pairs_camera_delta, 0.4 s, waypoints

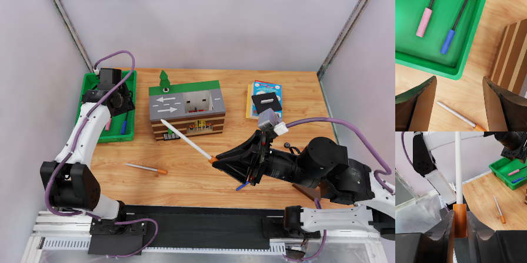R 48 64 550, -96 -25 15, 28 -64 71, 16. L -285 -83 929, -21 -14 97, 93 -35 16, 54. Camera 960, 0 -51 -86

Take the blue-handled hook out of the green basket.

R: position x=+0 y=+0 z=+0 rotation rx=+0.1 ry=+0.0 rz=+0.0 grip=-16 | L: position x=-51 y=+33 z=+123 rotation rx=-9.6 ry=+24.5 rz=+15.6 grip=+1
